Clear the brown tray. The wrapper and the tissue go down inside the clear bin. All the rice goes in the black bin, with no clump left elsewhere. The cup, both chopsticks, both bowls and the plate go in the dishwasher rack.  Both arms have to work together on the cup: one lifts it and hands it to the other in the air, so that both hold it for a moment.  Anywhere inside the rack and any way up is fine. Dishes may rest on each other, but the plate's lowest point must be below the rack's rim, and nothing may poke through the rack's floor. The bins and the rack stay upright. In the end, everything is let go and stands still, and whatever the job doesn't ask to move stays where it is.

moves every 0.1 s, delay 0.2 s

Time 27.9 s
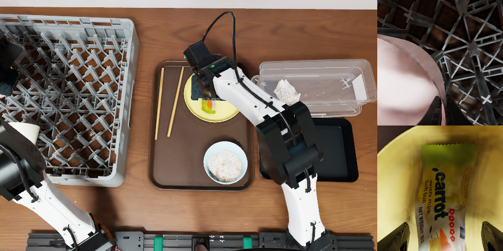C571 R514719351502596528600499495058 L381691343484595526593523471004

R501503499 L504509492498499499522
R501502499 L504508492498499499522
R501503499 L503505494498499499514
R501502499 L499496499
L499495500
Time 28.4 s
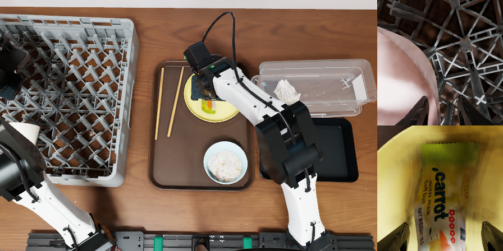C571 R514720351503596528600499495058 L382695341486596523593521471024

L499495500
L500489499
L501483498
R500500500500500500460 L506465497
R500500500500500500460 L508446498503499502500
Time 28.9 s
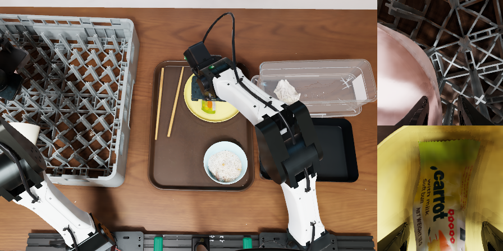C571 R514720351503596528600499494058 L383695341487597522593520470024

R500500500500500500473 L529445503505498502500
R500500500500500500488 L550454505507496501500
R500500500500500500489 L571471505505495499500
R500500500500500500489 L582487502502494495500
R500494500500500500489 L581497501501491494500
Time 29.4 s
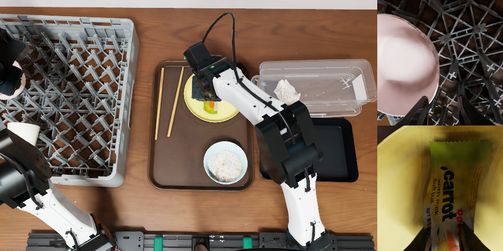C571 R514720351503596528600499494021 L396678339487596525594520473024

R500487500 L578500500501489494500
R501468501 L577500500502489495500
R501449503 L577498500502488495500
R507427508504512503490 L576504500502488495500
R515410512506524505490 L575511499502487494500
